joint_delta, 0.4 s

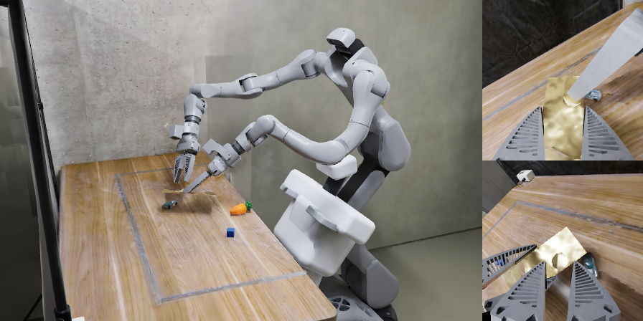R joints 11 -27 -51 -61 62 -63 17, 697 -22 124, 34 56 -75, 53 -77 -34, 48. L joints 25 12 35 -105 -17 72 17, 681 37 99, 77 -10 -63, -40 -85 -35, 77. Camera 1065 1688 834, -32 -88 -34, -94 34 0

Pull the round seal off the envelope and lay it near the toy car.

R519551470584472540533501 L500500500500500500500497
